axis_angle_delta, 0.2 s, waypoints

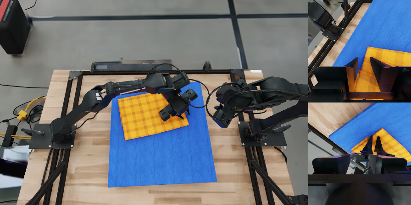R 47 -238 282, 37 37 -85, -81 59 -9, 36. L 70 -128 121, -39 -54 -74, -52 80 -31, 29. Camera -305 13 1019, 44 0 -90, -1 -100 -1

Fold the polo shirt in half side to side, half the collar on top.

right position: 0.0 0.0 0.0; rotation: 0.98 -0.19 -0.03 0.1; gripper: 3.6
left position: 0.2 -0.4 -0.1; rotation: -0.99 -0.07 -0.11 0.1; gripper: 2.2
